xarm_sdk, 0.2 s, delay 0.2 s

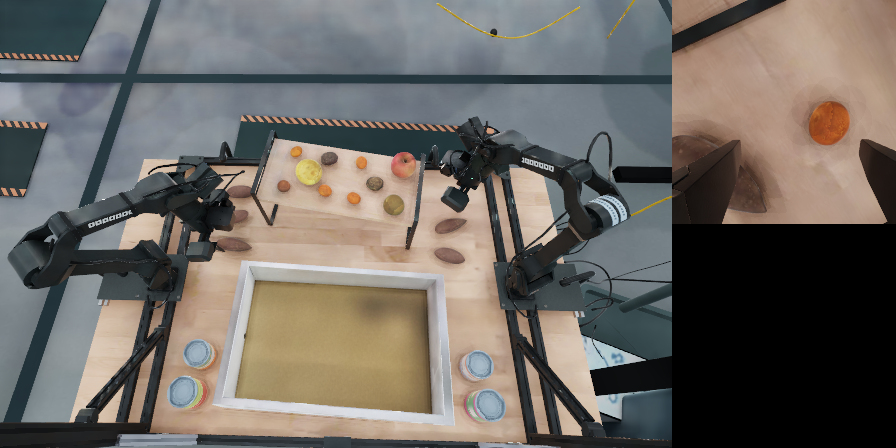R 254 -308 75, 10 19 -98, 85 -53 -2, 62. L 97 302 83, -4 -33 -94, 100 -10 -1, 67. Camera -321 7 1013, 45 1 -89, 2 -100 0
right.set_servo_cartesian([254.3, -308.1, 75.0, -179.0, -12.1, 57.5])
right.set_gripper_position(659)
left.set_servo_cartesian([97.0, 302.3, 83.0, -179.3, 19.3, 84.8])
left.set_gripper_position(709)

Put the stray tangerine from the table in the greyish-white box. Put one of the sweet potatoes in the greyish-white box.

right.set_servo_cartesian([263.8, -314.3, 67.4, -179.2, -8.9, 57.2])
right.set_gripper_position(647)
left.set_servo_cartesian([101.4, 306.0, 73.6, -179.6, 17.2, 84.2])
left.set_gripper_position(698)
